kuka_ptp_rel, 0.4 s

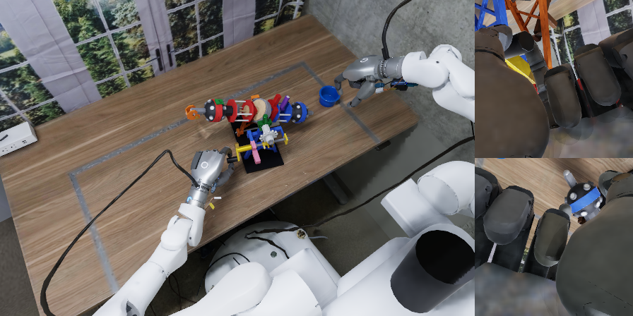R joints -103 -57 61 -143 -11 -10 61, 370 -347 285, 0 0 -100, -98 19 0, 36, tips -61 -130 237, -58 -177 237, -24 -130 145, -1 -129 144, 15 -131 138. L joints 16 69 87 -117 30 4 38, 448 14 136, 27 -61 -75, 83 -25 50, 15, tips -52 156 219, -53 180 219, -26 152 124, -7 162 127, 13 158 114. Camera -15 290 1093, 42 -27 -87, -54 -84 0

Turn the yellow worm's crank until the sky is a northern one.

R: GRIP(39.3)
L: PTP_REL {A1 -0.48, A2 -3.97, A3 -2.15, A4 4.90, A5 -0.82, A6 -2.01, A7 -1.61}
L: GRIP(0.0)
